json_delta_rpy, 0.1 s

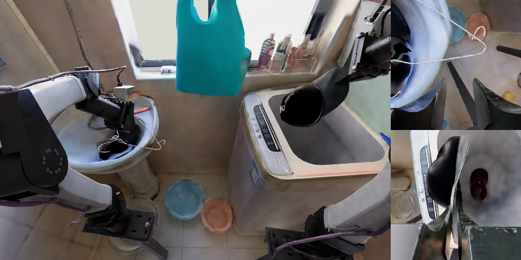R 381 -348 776, 68 13 -72, 0 -98 -18, 7. L 276 312 600, 47 -31 -82, -26 -94 21, 37. Camera -107 5 1034, 68 11 -73, 13 -99 -3

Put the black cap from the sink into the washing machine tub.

{"right": {"position": {"x": 1.9, "y": -1.8, "z": -6.9}, "rotation": {"roll": -0.2, "pitch": 0.3, "yaw": 0.0}, "grip": 0.00}, "left": {"position": {"x": 1.7, "y": 2.3, "z": -1.2}, "rotation": {"roll": 0.4, "pitch": 0.2, "yaw": 0.3}}}
